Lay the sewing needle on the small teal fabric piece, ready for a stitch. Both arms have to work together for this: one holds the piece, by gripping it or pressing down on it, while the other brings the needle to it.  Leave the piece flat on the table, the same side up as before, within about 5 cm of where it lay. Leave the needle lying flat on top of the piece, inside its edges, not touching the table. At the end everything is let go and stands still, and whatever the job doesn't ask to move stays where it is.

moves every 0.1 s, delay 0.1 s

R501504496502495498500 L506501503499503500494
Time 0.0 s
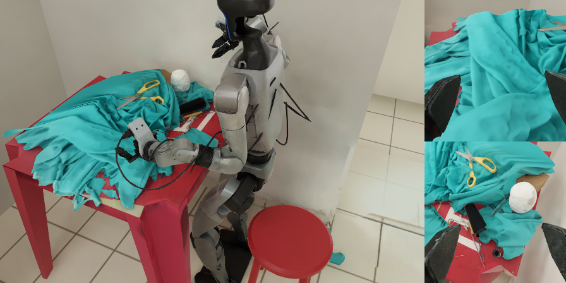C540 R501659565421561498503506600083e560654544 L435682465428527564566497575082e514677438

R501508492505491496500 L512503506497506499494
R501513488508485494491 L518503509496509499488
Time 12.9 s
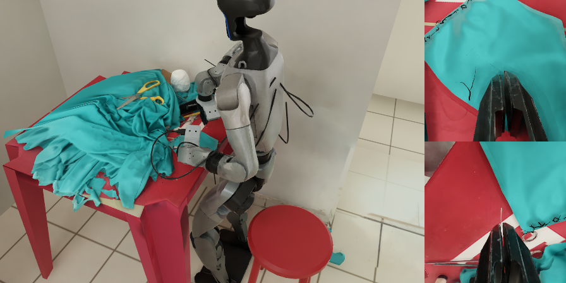C540 R494706516499600501408499460000e524651548 L486712486506564577599502490000e520671424

R491503485500487498500
R490502488500489499500
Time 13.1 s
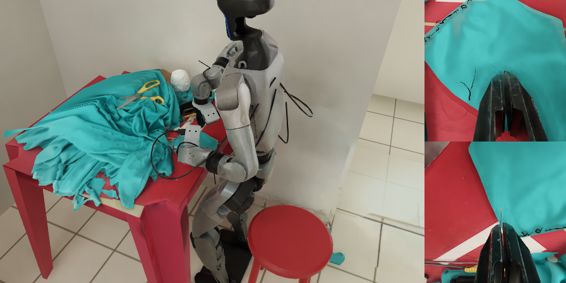C540 R491707512500600501413500451000e519650546 L486712486506564577599502490000e520671424

R489501488500490500500
R487501486500490500500
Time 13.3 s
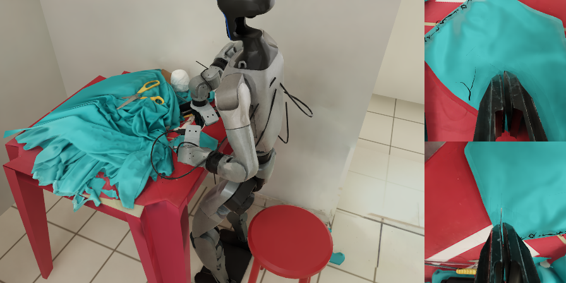C540 R489708509500600501417500444000e516650544 L486712486506564577599502490000e520671424

R490501490501492500500e483492492
R493503495501495500500e487493495
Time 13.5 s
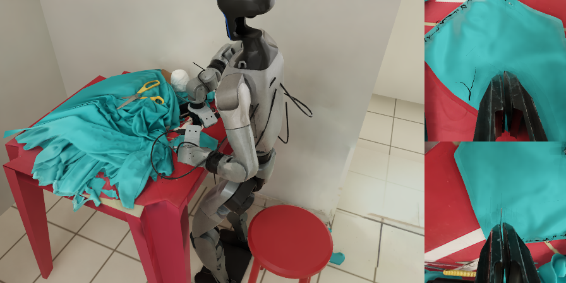C540 R488708507500600501420501441000e514650543 L486712486506564577599502490000e520671424

R497506498501497500500
R498508498
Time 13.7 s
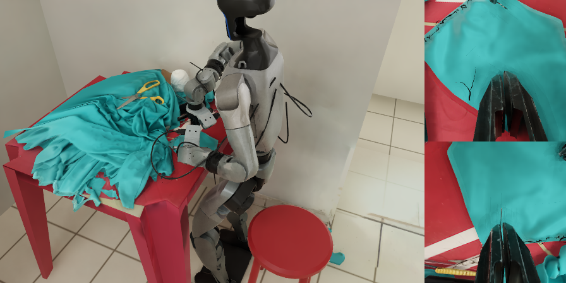C540 R487708507500600502421501438000e512649542 L486712486506564577599502490000e520671424

R497506498500498501500
R497506498
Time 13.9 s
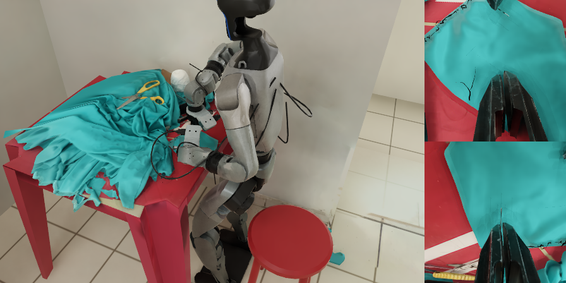C540 R487710506501600502422501438000e511649541 L486712486506564577599502490000e520671424

R497504499
R497503499
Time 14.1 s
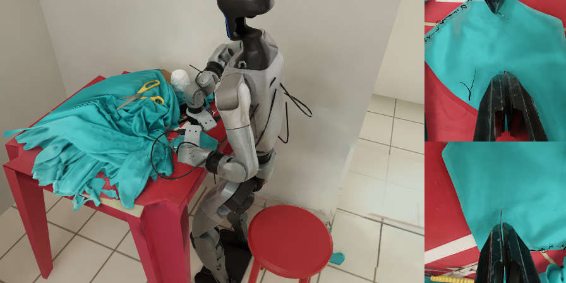C540 R487711506501600502422502437000e511650541 L486712486506564577599502490000e520671424

R496503500
R497502500
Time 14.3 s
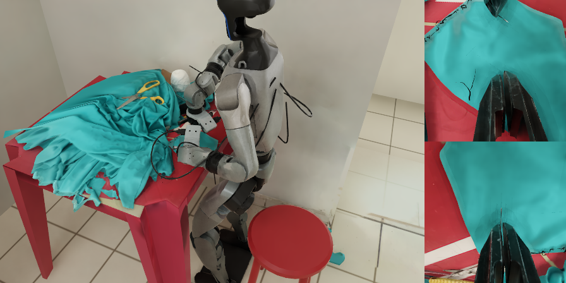C540 R487712506501600501422502437000e511650541 L486712486506564577599502490000e520671424

R496500500
R497499500
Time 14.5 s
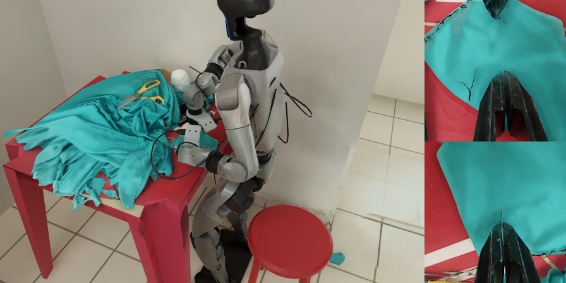C540 R487713506501600501422502437000e511650540 L486712486506564577599502490000e520671424

R497499500
R497499500
R497499500
R497499500
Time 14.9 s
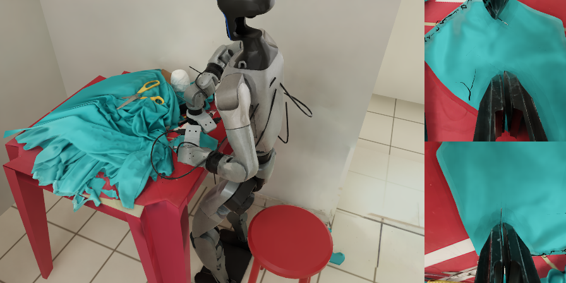C540 R487713506501600502422501437000e511650540 L486712486506564577599502490000e520671424

R497499500
R498499500
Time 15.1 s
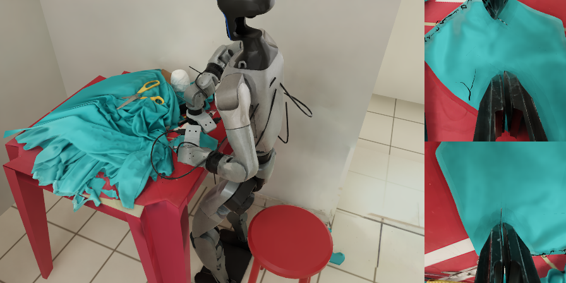C540 R487713506500600502423501437000e511650540 L486712486506564577599502490000e520671424

R498499500
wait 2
R500499500499499500514
R500499500499499500514
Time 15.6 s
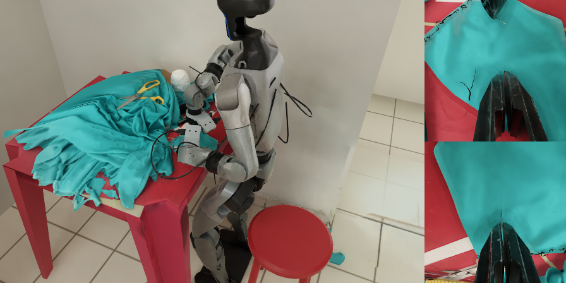C540 R487712506500600502423501436003e511650540 L486712486506564577599502490000e520671424

R500499500500500500510
hold
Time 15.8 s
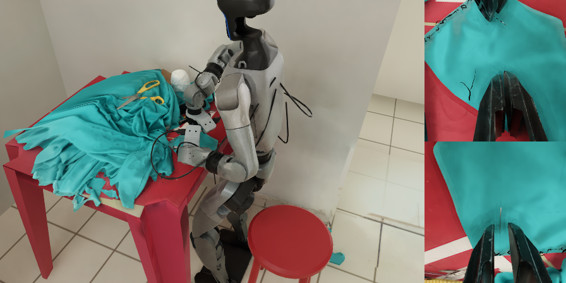C540 R486712506500600501423500436013e511650540 L486712486506564577599502490000e520671424

hold
hold
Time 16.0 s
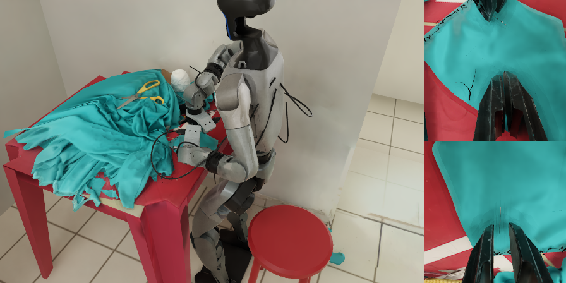C540 R486712506499600501423500436013e511650540 L486712486506564577599502490000e520671424

hold
R501497499
R500493499
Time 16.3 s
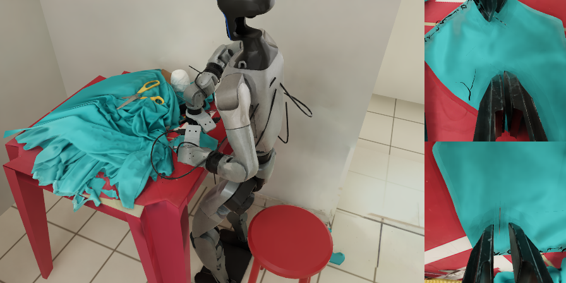C540 R486712506499600501423500436013e511650540 L486712486506564577599502490000e520671424

R501485501500500499540 L500498500
R502479503500500499540 L500496500
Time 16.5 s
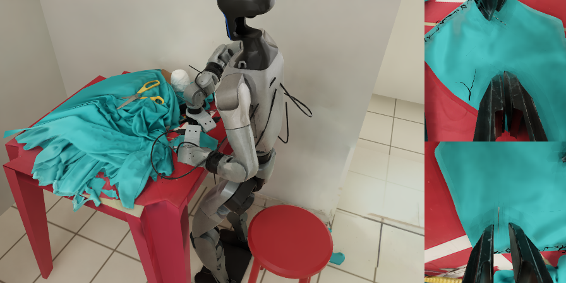C540 R486711505499600501423500436020e511649541 L486712486506564577599502490000e520671424

R504474505500500499540 L499488499500500500540
R506471505499500500537 L498481498500500501540
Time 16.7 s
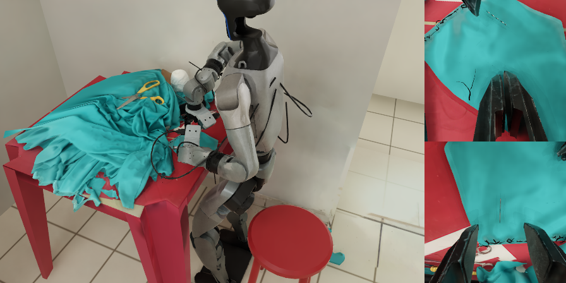C540 R486707506499600502423501436051e511647542 L486712485507564577600501490005e520671423

R506477504499501500525 L496477496501500502540
R505485502499501500511e497484506 L494478496501500502540
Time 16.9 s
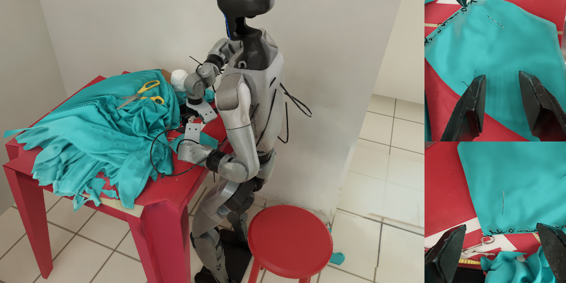C540 R487701508499600501423500436080e511644544 L486708484507565576600501490043e521670422

R503491501e494485503 L495482496502500501539
R504495503 L495484498502500501524
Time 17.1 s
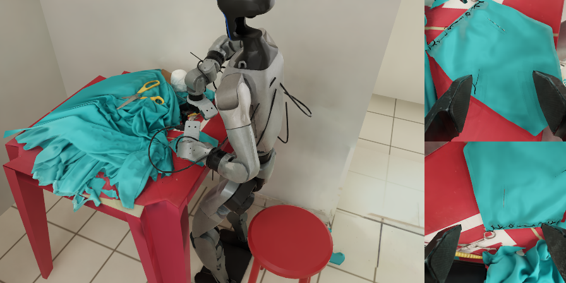C540 R487698508498600501423499436081e511642545 L486705483507565576600501490074e521670422

R506499502 L496487499502500501508
R503499502 L496488499
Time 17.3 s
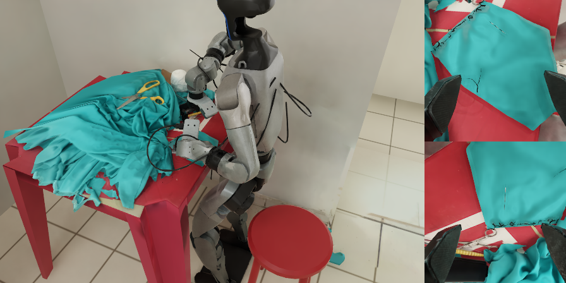C540 R488698508499600501423500436081e510640546 L485704482507565576600501490082e521670421

R502499502 L496489499
R501499502e497492501 L496489498
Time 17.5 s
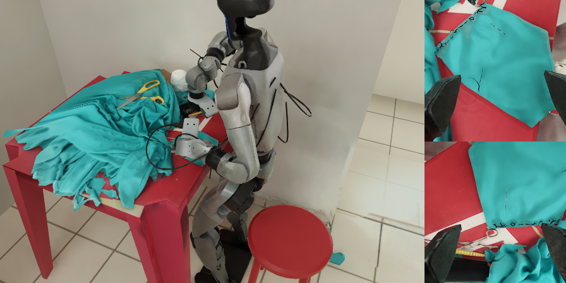C540 R488698508499600501423500436081e510640546 L485703482507565576600501490082e520670421

R501498502e496491501 L497490498
R502499503 L497490498
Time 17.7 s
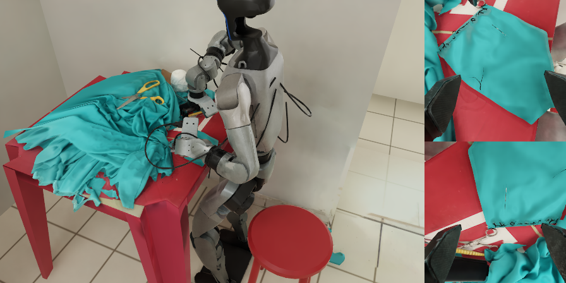C540 R488697508499600501423499436081e510639546 L485702481507565576600501490082e520669420

R503501502 L497492500
R501501502 L497494501
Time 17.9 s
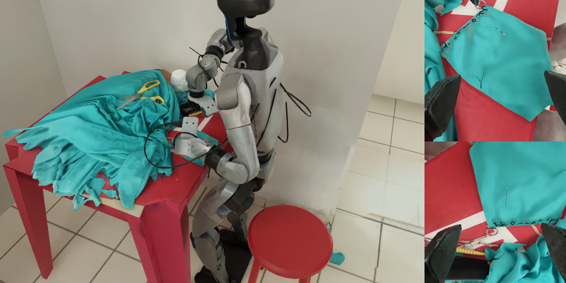C540 R488697508499600501423500436081e509638546 L485701481507565576600501490082e520669420

L498496501
L498496502
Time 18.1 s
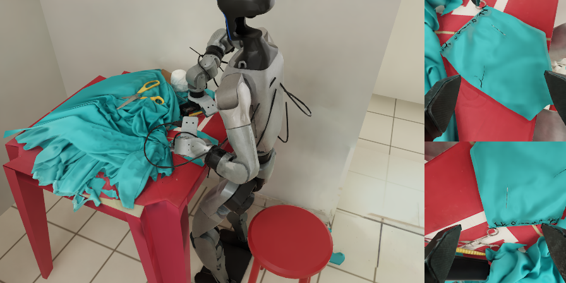C540 R489697508500600501423500436081e510638546 L485701481507565576600501491082e520669420

L498496502
L498496502
L498496502
L498497501
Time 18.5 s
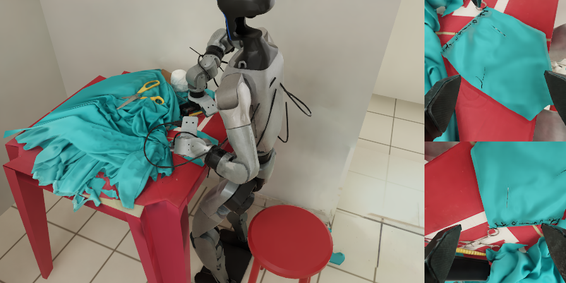C540 R489697508500600501423500436081e510638546 L484700481507564576600501490082e520669420

L499498501
hold
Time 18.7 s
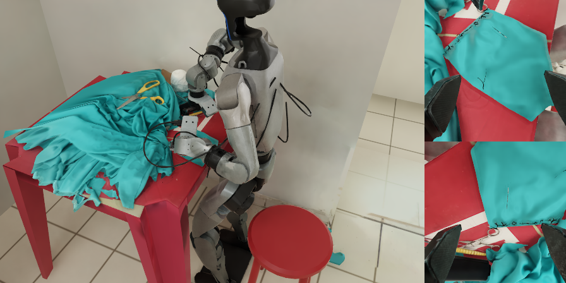C540 R489697508500600501423500436081e510638546 L484700481506564577600502490082e520669420

hold
hold
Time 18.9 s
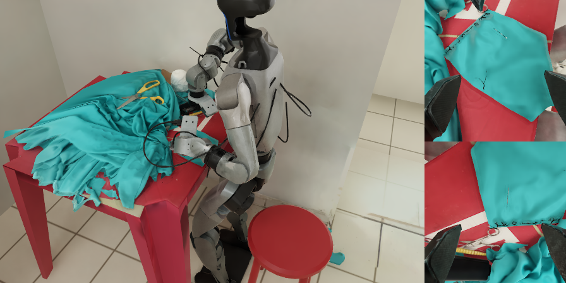C540 R489697509500600501423500436081e510638546 L484700481506564577600502490082e520669420

hold
hold
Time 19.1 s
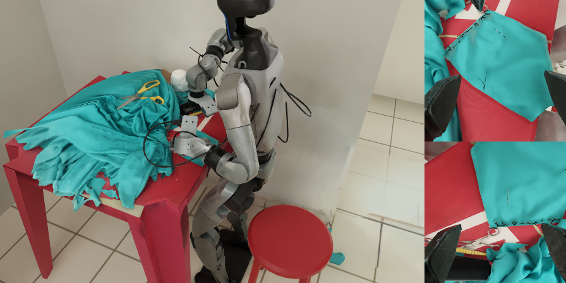C540 R489697509500600501423500436081e510638546 L484700481506564577600502490082e520669420

hold
hold
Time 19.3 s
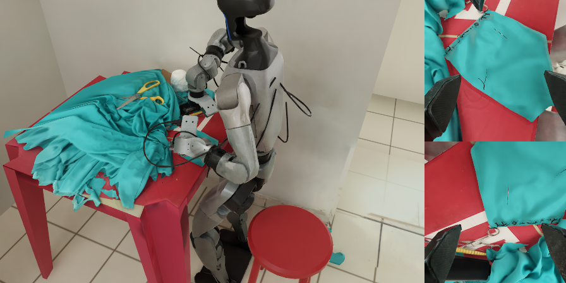C540 R489697509500600501423500436081e510638546 L484700481506564577600502490082e520669420

hold
hold
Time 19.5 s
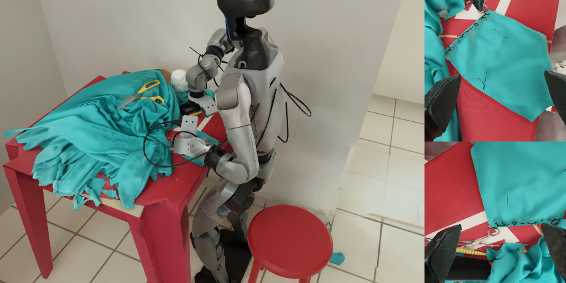C540 R489697509500600501423500436081e510638546 L484700481506564577599502490082e520669420

hold
hold
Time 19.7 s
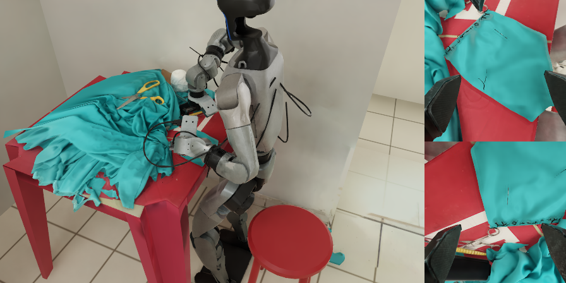C540 R489697509500600501423500436081e510638546 L484700481506564577599502490082e520669420

hold
hold
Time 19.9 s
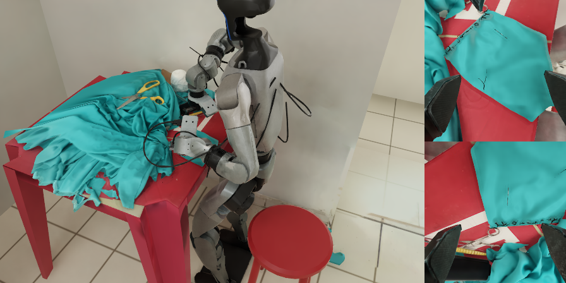C540 R489697509500600501423500436081e510638546 L484700481506564577599502490082e520669420

done
